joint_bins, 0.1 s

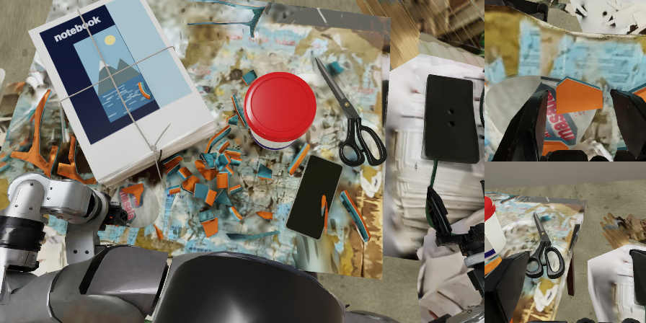R joints 2 -25 -56 -33 18 54 66, 237 -279 174, 89 35 -27, 35 -93 -5, 81. L joints 32 62 30 -14 45 -87 -67, 56 282 20, -9 -2 -100, -19 98 0, 49. Camera 63 20 704, 24 6 -97, 26 -97 0

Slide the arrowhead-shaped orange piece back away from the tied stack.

128 128 128 128 128 128 128 255 128 128 128 128 128 128 128 159
